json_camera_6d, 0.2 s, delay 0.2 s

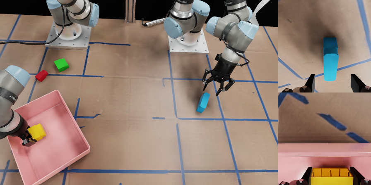R -469 188 779, -7 49 87, -57 -74 36, 63. L 345 -4 866, -27 81 52, 90 40 -17, 60. Camera 825, 7 -49 -87
{"right": {"position": [-0.469, 0.188, 0.779], "rotation": [-0.819, 0.470, -0.330, -0.570, -0.736, 0.365], "gripper": 0.063}, "left": {"position": [0.345, -0.004, 0.866], "rotation": [0.343, -0.419, 0.841, 0.900, 0.404, -0.165], "gripper": 0.060}}

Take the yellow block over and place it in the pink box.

{"right": {"position": [-0.470, 0.191, 0.784], "rotation": [-0.819, 0.470, -0.330, -0.569, -0.737, 0.365], "gripper": 0.023}, "left": {"position": [0.345, -0.004, 0.866], "rotation": [0.341, -0.418, 0.842, 0.900, 0.404, -0.164], "gripper": 0.060}}
